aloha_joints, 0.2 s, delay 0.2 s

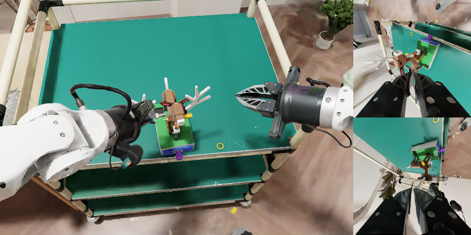R joints 45 -31 -69 -102 -105 16 -22, 510 -166 258, 53 73 -44, -85 43 -32, 9. L joints -12 -40 24 -109 16 1 -27, 506 36 208, 54 -51 -67, -15 73 -67, 9. Camera 179 6 746, 51 -5 -86, -9 -100 1
[-0.204, -0.700, 0.427, -1.897, 0.284, 0.021, -0.473, 0.10, 0.787, -0.534, -1.201, -1.775, -1.826, 0.273, -0.388, 0.11]

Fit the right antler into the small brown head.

[-0.200, -0.707, 0.426, -1.892, 0.289, 0.022, -0.469, 0.00, 0.743, -0.510, -1.165, -1.800, -1.563, 0.159, -0.407, 0.08]
